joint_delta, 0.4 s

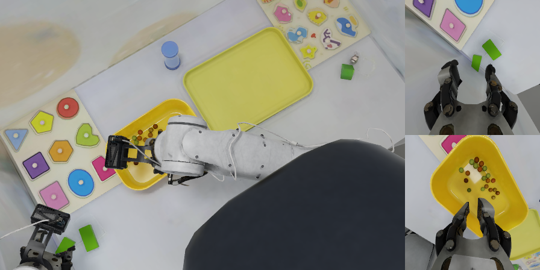R joints -62 -85 42 -97 -75 -2 87, 367 43 70, 26 25 -93, 79 -62 5, 18. L joints 107 -40 -94 -122 55 -30 -65, 308 335 89, 32 -13 -94, -77 -61 -17, 56. Camera 191 24 1025, 16 -10 -98, -55 -84 0

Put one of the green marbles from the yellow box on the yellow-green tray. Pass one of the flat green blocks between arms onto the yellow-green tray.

R627493401610614528502499 L416524575534471472429499
